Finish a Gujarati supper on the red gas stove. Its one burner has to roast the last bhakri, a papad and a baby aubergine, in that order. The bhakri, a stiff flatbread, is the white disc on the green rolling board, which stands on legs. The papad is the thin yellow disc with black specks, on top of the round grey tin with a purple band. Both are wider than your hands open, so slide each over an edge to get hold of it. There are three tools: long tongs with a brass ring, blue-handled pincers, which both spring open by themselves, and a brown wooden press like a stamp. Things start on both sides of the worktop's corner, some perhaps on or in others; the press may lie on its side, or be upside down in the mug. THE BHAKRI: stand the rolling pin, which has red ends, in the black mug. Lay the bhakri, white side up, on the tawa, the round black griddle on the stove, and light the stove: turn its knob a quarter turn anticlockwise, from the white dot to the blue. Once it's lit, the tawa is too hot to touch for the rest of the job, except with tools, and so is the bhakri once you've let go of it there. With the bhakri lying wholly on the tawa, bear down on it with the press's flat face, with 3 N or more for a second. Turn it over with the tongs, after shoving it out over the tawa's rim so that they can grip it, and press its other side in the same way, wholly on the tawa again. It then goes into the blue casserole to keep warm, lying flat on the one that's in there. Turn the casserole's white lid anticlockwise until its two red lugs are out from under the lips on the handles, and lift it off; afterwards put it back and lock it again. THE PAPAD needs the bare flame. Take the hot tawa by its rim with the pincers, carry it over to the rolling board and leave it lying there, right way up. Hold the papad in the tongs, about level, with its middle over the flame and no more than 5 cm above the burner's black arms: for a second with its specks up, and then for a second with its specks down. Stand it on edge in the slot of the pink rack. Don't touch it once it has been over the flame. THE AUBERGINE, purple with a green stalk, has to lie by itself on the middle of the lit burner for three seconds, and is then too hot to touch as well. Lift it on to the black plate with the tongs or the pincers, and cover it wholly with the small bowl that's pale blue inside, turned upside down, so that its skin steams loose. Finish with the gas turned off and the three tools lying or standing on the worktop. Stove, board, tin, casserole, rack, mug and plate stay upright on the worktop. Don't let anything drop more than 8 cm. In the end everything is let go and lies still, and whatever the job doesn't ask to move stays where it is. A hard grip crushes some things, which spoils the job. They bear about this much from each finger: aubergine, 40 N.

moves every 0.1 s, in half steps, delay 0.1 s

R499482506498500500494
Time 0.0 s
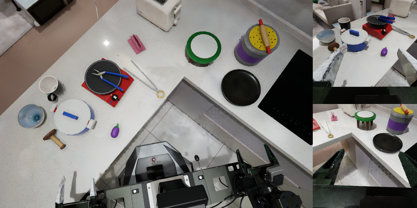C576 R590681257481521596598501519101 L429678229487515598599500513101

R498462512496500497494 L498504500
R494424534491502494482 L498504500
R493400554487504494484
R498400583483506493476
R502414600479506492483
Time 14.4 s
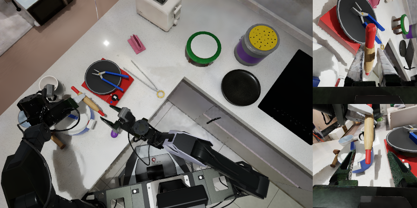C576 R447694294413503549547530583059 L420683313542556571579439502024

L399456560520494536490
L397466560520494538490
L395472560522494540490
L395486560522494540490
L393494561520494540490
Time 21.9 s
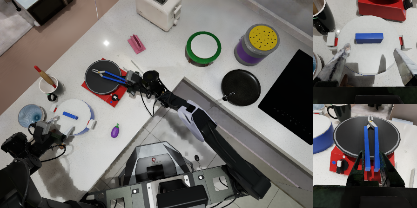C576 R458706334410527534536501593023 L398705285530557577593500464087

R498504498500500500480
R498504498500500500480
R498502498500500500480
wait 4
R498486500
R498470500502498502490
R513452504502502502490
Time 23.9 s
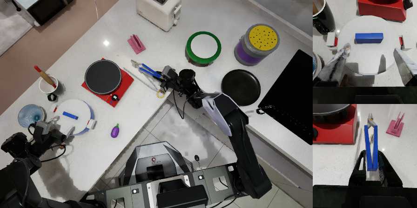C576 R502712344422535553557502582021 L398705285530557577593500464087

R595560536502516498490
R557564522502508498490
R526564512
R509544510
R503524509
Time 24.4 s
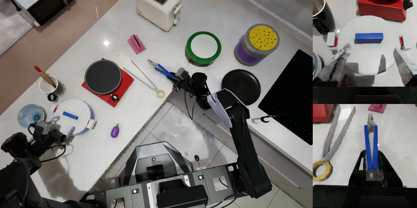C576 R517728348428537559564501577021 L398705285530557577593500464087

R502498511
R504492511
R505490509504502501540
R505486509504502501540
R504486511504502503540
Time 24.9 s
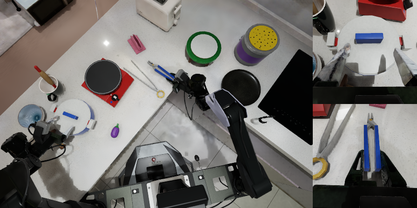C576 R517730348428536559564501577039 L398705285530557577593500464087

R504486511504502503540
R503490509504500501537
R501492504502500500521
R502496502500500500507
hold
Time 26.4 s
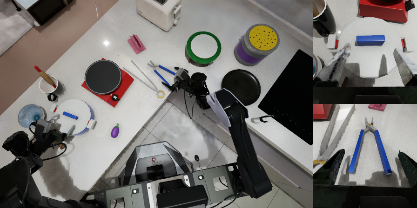C576 R517728349428537559563501577100 L398706287529556578593501464087

R500432502 L522536536
R498444502 L517530529
R498472500 L511518522
R498492498 L506512515
R499502496 L503504509500500502460
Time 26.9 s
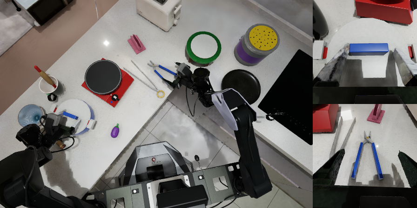C576 R517716349428536559563500577100 L402713294531557577593499463087

R499504496 L501502504500500502460
R499504496 L501500504500500500464
R498504498 L499500504500500500475
L499500504500500500475
L500500502500500500475
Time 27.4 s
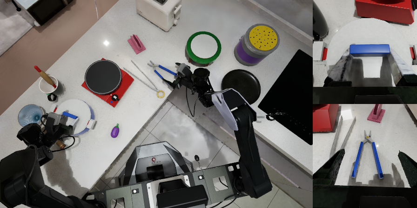C576 R518717349428536559563500577100 L402714294530557577593500464064

L502500502
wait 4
L500500500500492500490
L498500500500484500490
L498498500500468500490
L498500500500456500490
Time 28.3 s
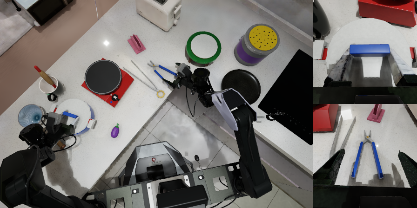C576 R518717349428536559563500577100 L402714295524557579596499472064

L496500497500452502490
L501500496500454502490
L501500496500466502490
L501500496500478502490
L500500498500488500490
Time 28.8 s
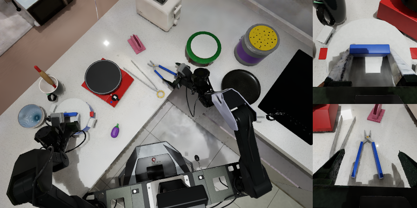C576 R518717349428536559563500577100 L402714296494557582600499508064

hold
hold
L498500498
hold
hold
hold
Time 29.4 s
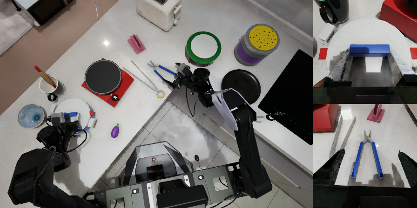C576 R518717349428536559563500577100 L402714295491557582599500512064

hold
R507482505500502500484 L498490498
R515462509500504500484 L500480498
R531418521500508500460 L500454502
R547378534502510500460 L499436504
R563364549504514501460 L493428495506502501490
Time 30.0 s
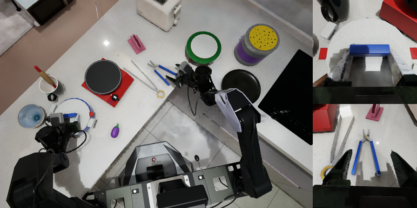C576 R522710351431541559566502575053 L402710293490560579599499513064

R570366554506516501461 L484428485508502503490
R583406560504518501460 L460460447506498503490
R595440564502520500476 L444484420506498503490
R612484571498524498495 L432506396
R619508576496524497500 L431512389
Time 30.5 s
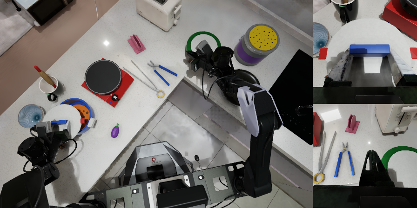C576 R539691363440540569575500566000 L395703282492558581599499511064

R623526579494526497500 L427510389
R625534577492526497500 L425510388502494502490
R621536575492524497500 L427518389500492500490
R621536577492524497500 L429524389500492498490
R594532558494520497500 L432540396500492498490
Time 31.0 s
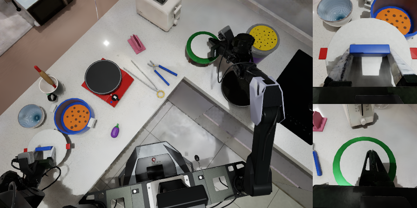C576 R566695381455545577586500550000 L380707255491557581599500510064

R568528542496514499500 L433556404502492500490
R533522520496508501500 L451574427500494498490
R513512508 L466582448501496496490
R502504500 L484570475
R500496500 L493558491
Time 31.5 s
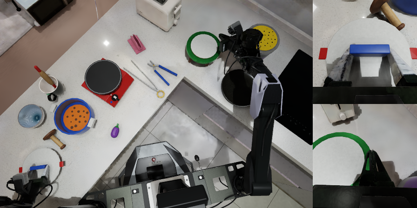C576 R578700388462547580590500543000 L368725236489558581599500514064

R500494500 L498536500
R500494502 L504524503
R500496502 L502508502
hold
L500500502500500500525
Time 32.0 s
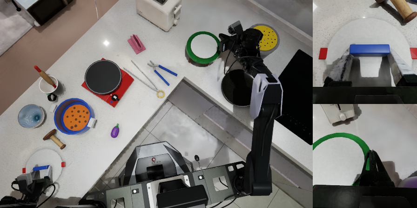C576 R578699388462547580591500542000 L367729236488557581599500514064

L500502502500500500525
L502502502500502500519
hold
hold
hold
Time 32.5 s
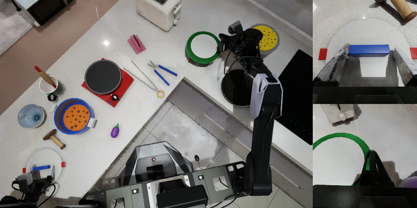C576 R578699388462547580591500542000 L367730236488557581599500514087

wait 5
L502492490
L503486482
L500472462
L498460449
L495462455
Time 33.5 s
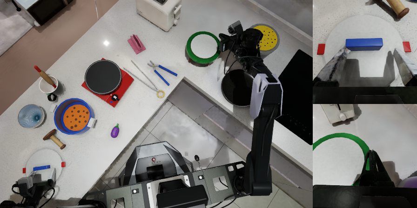C576 R578699388462547580591500542000 L370727231491558581599499512087

L493472468
L494486485
L495492493
L496496497
L496496499
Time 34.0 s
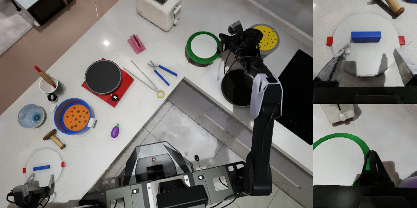C576 R578699388462547580591500542000 L370723226490558581599499513087

L496496499
L496496499
L496498499
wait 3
R500510500
R500520500
R500536500
R500554498
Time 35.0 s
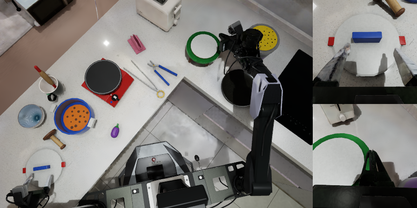C576 R578700389462546580591500542000 L369723226489557581599500513087

R501554496
R501546496
R500530498
R500520500
R500512500
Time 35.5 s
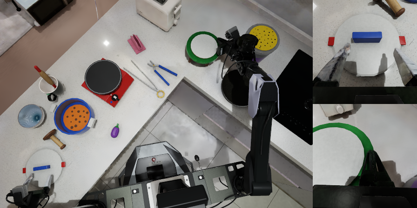C576 R578708388463546580591500542000 L369723226489557581599500513087

R500510498
R493510495
R485510493
R468510487
R451510480
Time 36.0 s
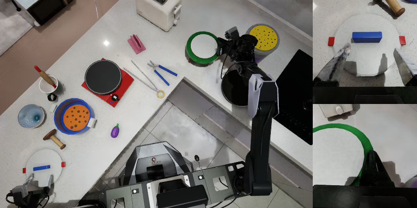C576 R577708388464545581591499541000 L369723226489557581599500513087

R437508475
R434508473496496499500
R436510473
R437508475
R451508480
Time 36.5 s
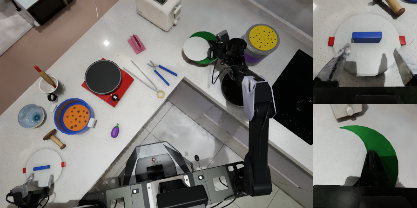C576 R566708384464546581591499541000 L369723226489557581599500513087

R462510484
R485508491
R501506496
R508506499
R512504502
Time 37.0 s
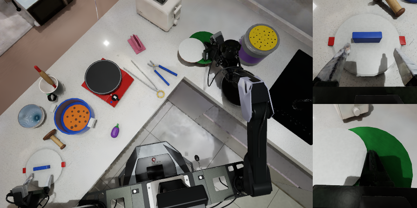C576 R561708383463546581591499542000 L369723226489557581599500513087

R510504502
R508506499
R506506499
R504504499
R504504501
R504504501
R504504499
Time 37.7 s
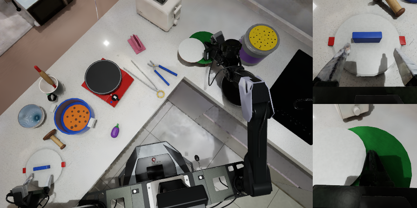C576 R562708383463547580591500542000 L369723226489557581599500513087

R504506499
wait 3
R504484501
R506464501
R482448485500496500514
R455436468502490500510
R418440444502486498522
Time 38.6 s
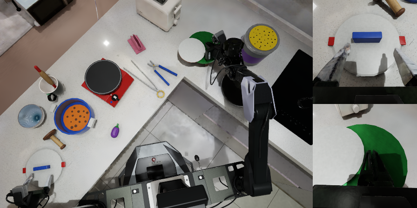C576 R562705380463550578590500543010 L369723226489557581599500513087

R384450426502480498516
R370464416502478500523
R374472416502478500515
R380488419500480500516
R383500422500480500510
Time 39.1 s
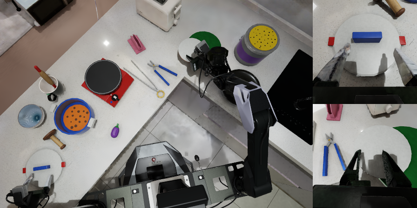C576 R540703364454554571584500555041 L369723226489557581599500513087

R387520423500480500509
R391536423500482500500
R393552424498482500500
R393568424496482499500
R397576424496484497500
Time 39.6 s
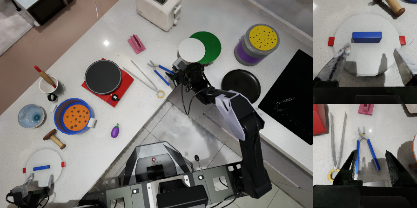C576 R516711347445555563575499566051 L369723226489557581599500513087

R399578425496484497500
R419560438496486499500
R441542454496490499500
R469516479
R483498493
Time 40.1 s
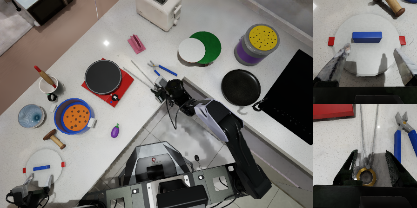C576 R500727333441560555568500573051 L369723226489557581599500513087

R488486500
R489484502503500505500
R491484505
R491484503
R494488501
R494492499
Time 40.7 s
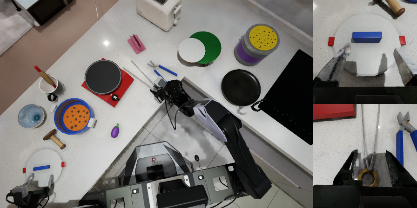C576 R499727333441559555569500573051 L369723226489557581599500513087

R496494499
R496496499
hold
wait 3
R492510509
R485518518
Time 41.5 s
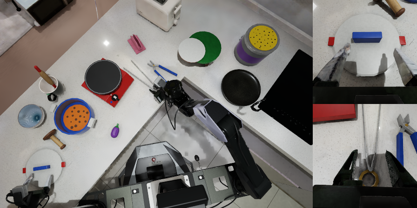C576 R498725333440558556568500573051 L369723226489557581599500513087

R475534526
R471552528
R474554522
R479552517
R487540508
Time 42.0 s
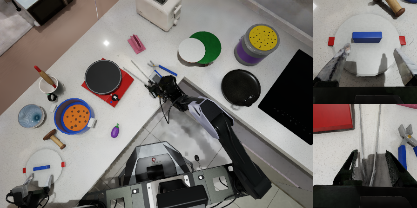C576 R491729340440556557568500573051 L369723226489557581599500513087

R491530505
R496522499498498498460
R500514498498498498460
R502510498498500498463
R502510498498500498481
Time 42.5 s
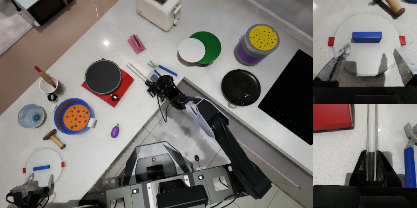C576 R490733342440557556568500573018 L369723226489557581599500513087

R502510498498500498485
R502508498498500498486
R502508498498500498486
R503508496
R503508496
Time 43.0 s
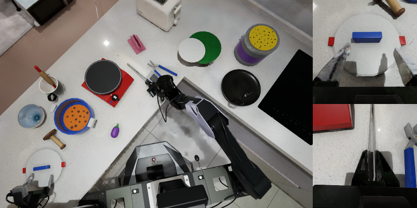C576 R489733342440557556568500573015 L369723226489557581599500513087

R502506498
R502506498
R502506498
R502506498
R502506498
R502504498
R502504498
R502504498
R502504500
R502504500
R502504498
R500504498
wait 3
R500486500500500502490
R500468502
R498432502501504506490
R497398504504508515490
R493380507508522536490
R490364511513534555490
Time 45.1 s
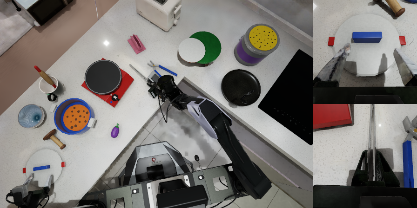C576 R492729340442559556572505569015 L369723226489557581599500513087

R489378504516538563490
R492400499512540565490
R493428495510540564490
R493442493512540563490
R493456491510540562490
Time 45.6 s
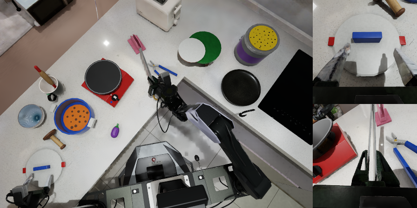C576 R494713341449528581583542538015 L369723226489557581599500513087

R494468489508538562490
R494472489508538562490
R494472489508538562490
R491464490510538564490
R492464489510540564490
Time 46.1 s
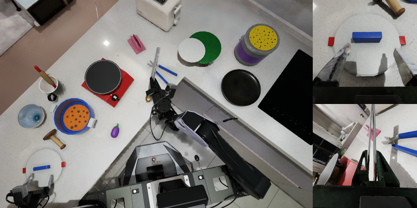C576 R497712339477508597563578509015 L369723226489557581599500513087

R492464489510540564490
R490466488510538564490
R493468491510538564490
R495470493510538564490
R493470495508528550490
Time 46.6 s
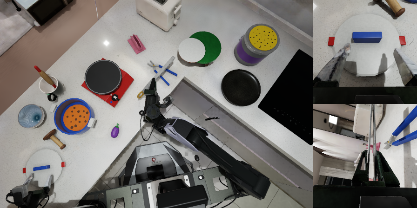C576 R499711337515502599518598495015 L369723226489557581599500513087

R490470496508518536490
R492470499507508521514
R492468501508502513509
R494466501506500511505
R493466503506500511500
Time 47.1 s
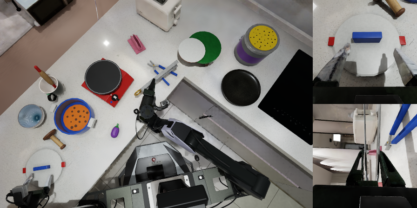C576 R498712336526505596502600495026 L369723226489557581599500513087

R495464503506500511500
R495462503508500511500
R496466501506500511500
R498480502503500507500
R498490500
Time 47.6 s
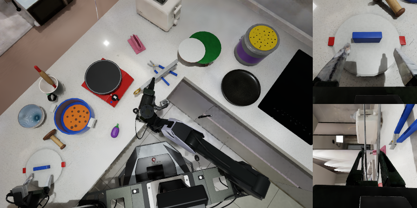C576 R498708336526503596497600497026 L369723226489557581599500513087

hold
hold
hold
R516502513
R530504525
R541500533
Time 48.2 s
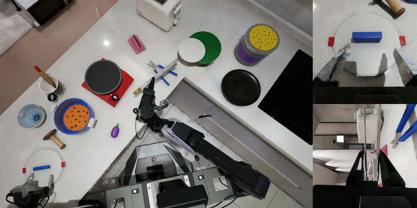C576 R498708336525504597496600497026 L369723226489557581599500513087

R552496543
R550492541
R546490538
R536492528
R527492521
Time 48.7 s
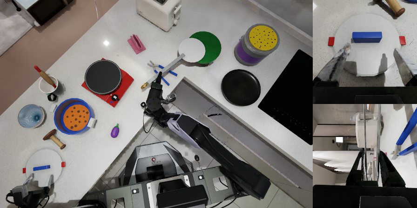C576 R507708344525504597497600497026 L369723226489557581599500513087

R516494513
R509496508
R507498505502500500474
R505498505502500500474
R507500505500502500484
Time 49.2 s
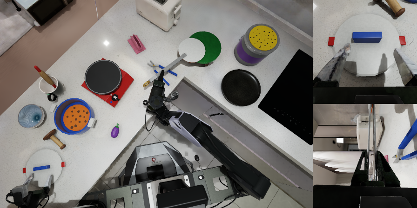C576 R509707345525503597496600498016 L369723226489557581599500513087

R507502505500502500484
R506502503500500500484
R504502503
hold
hold
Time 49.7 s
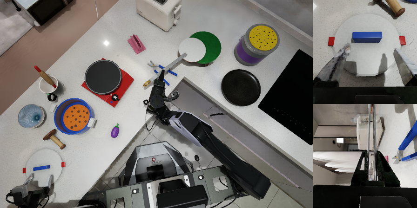C576 R509707346525503597497600497016 L369723226489557581599500513087

hold
R502488500 L515484507499506506500
R502474500 L528468513498512514500
R486454489498492502490 L559438526495524528500
R467438476495482503490 L583420538492534537500
R433432450493460503490 L600418547491540543500
R401428425491442507490 L606426548490544549500
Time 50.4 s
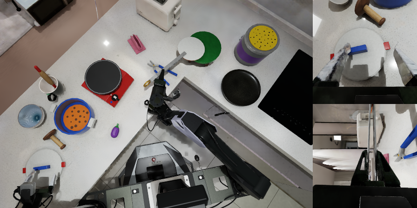C576 R507703344517507598497600493016 L381710231491558581597522495087

R389430411487436506490 L615440549490548549500
R393430409487436506490 L617448552489550553500
R397428412489436508490 L619450552489550553500
R399430412489438508490 L621448554493552556500
R399432412489438508490 L625446555495556556500
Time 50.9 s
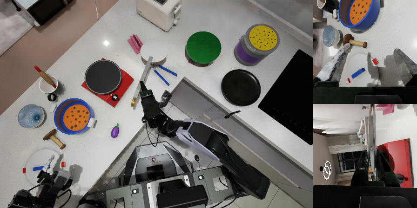C576 R481694325463521591502598478016 L407697243494565576570556457087

R397434412489438508490 L631446556493560554500
R401436415489440508490 L639442557491564553500
R402436417489440508490 L652434564490568559500
R425448437493456507490 L640438558493562554500
R448458457497472508490 L630444550496558546500
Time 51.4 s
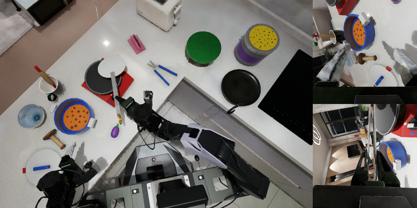C576 R458684305422529556513594469016 L427689253494570571530569434087

R471478477499486504490 L600458533499544530500
R486490488500494502490 L561478514500526512500
R493494491 L522496502498508502500
R493490491
R493490493
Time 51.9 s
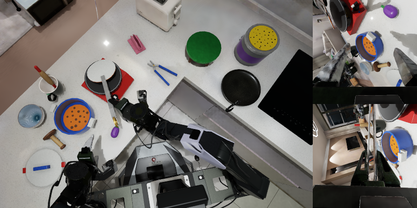C576 R454682301417529549514594468016 L441683258498570571504571430087

R493488493
R493490493
R495492493
R498496498
R500496500
